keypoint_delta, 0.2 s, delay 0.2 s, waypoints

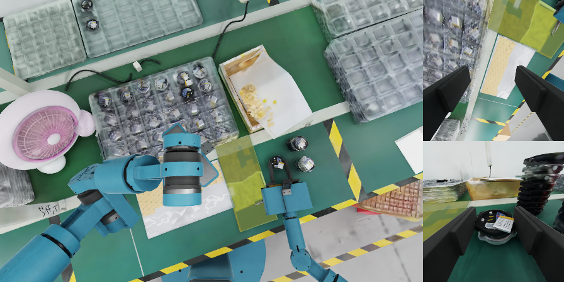R 224 847 63, -15 14 98, 99 1 15, 46. L -44 670 58, 0 100 -1, 63 -1 -78, 59. Camera 873, 0 99 17, 100 0 0

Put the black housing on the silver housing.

R500505500510499502489499499 L500500499504501500498500507
